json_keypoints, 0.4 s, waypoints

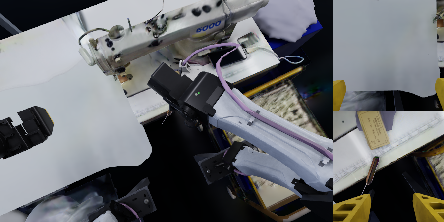R 227 -127 142, 27 -17 -95, -47 -88 2, 45. L 276 249 313, 44 0 -90, 0 -100 0, 94. Camera 106 -7 704, 20 -9 -98, -41 -91 0
{"right": {"points": [195.6, -107.0, 256.3, 242.7, -98.7, 141.6, 212.3, -155.7, 143.2]}, "left": {"points": [222.4, 248.5, 420.1, 275.7, 191.6, 312.5, 275.5, 306.0, 312.7]}}

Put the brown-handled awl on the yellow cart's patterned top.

{"right": {"points": [200.3, -62.1, 180.8, 241.9, -74.1, 66.1, 204.5, -107.1, 66.8]}}
